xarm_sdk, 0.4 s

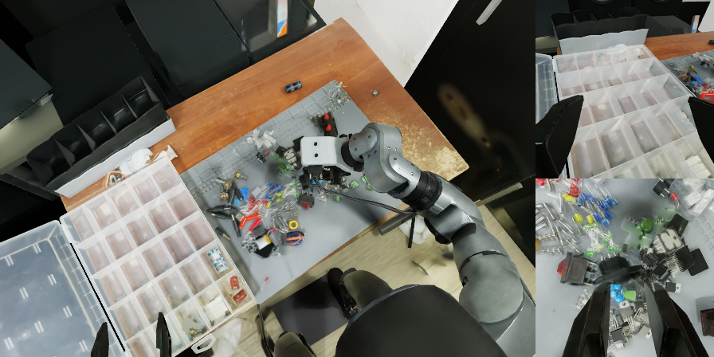R 321 -110 57, 26 42 -87, 87 -49 3, 25. L 221 288 155, 91 -34 -25, -34 -94 6, 82. Camera 161 79 748, 26 -13 -96, -49 -87 -1
right.set_servo_cartesian([320.7, -110.0, 57.1, 178.3, -29.4, 61.5])
right.set_gripper_position(257)
left.set_servo_cartesian([220.8, 287.6, 154.6, 165.8, -75.2, -6.1])
left.set_gripper_position(850)

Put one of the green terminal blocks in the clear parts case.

right.set_servo_cartesian([321.1, -125.0, 48.8, 180.6, -29.8, 60.9])
right.set_gripper_position(258)
